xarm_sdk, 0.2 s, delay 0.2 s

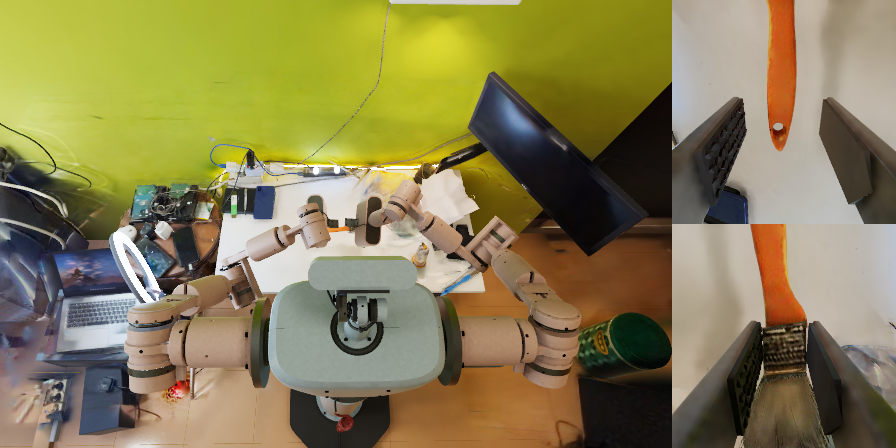R 468 -37 101, 34 28 -90, 94 -8 33, 26. L 457 66 115, 33 -11 -94, -95 -3 -33, 46. Camera -160 49 1291, 47 -2 -88, -1 -100 2
right.set_servo_cartesian([467.8, -37.2, 101.1, 159.9, -16.7, 91.2])
right.set_gripper_position(268)
left.set_servo_cartesian([456.5, 65.8, 115.5, -160.9, -6.6, -90.3])
left.set_gripper_position(476)

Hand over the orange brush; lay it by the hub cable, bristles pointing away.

right.set_servo_cartesian([467.8, -37.3, 101.1, 159.9, -16.7, 91.2])
right.set_gripper_position(152)
left.set_servo_cartesian([466.8, 59.3, 89.0, -161.0, -6.9, -90.3])
left.set_gripper_position(480)
